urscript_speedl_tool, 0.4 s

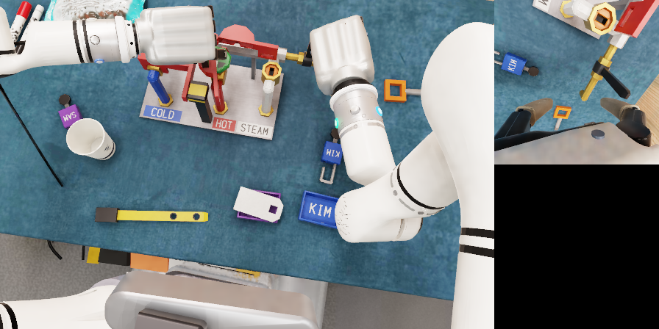R 136 556 301, 9 97 23, -25 -20 95, 57, tips -3 60 127, -3 136 134, -9 86 77, -27 85 72, -46 91 69. L -78 564 323, 20 94 27, 98 -21 1, 11, tips -2 78 132, 0 115 139, 10 86 85, 28 87 81, 46 93 78. Camera 755, -1 97 22, 100 1 0

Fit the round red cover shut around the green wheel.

speedl(in_tool([0.000, 0.000, 0.000, 0.00, 0.00, 0.00]), a=5) # right
rq_move(85) # right
set_thumb([0.000, 0.000, 0.000]) # right
set_index([0.000, 0.000, 0.000]) # right
set_middle([0.000, 0.000, 0.000]) # right
set_ring([0.000, 0.000, 0.000]) # right
set_little([0.000, 0.000, 0.000]) # right
speedl(in_tool([0.009, -0.002, 0.002, -0.12, -0.09, 0.39]), a=5) # left
rq_move(255) # left
set_thumb([0.000, 0.000, 0.000]) # left
set_index([0.000, 0.000, 0.000]) # left
set_middle([0.000, 0.000, 0.000]) # left
set_ring([0.000, 0.000, 0.000]) # left
set_little([0.000, 0.000, 0.000]) # left
